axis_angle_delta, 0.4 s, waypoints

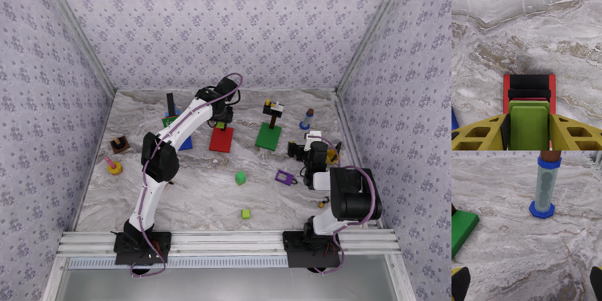R 379 -331 70, 89 -9 -45, -8 -100 4, 93. L 465 18 144, 45 -7 -89, -17 -99 -1, 31. Camera -169 -1 957, 50 0 -86, 0 -100 -1

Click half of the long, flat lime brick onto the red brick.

right position: 0.0 0.0 0.0; rotation: 0.06 -0.68 -0.73 0.1
left position: 0.1 0.1 -0.2; rotation: -0.39 -0.47 -0.79 0.2; gripper: 1.9
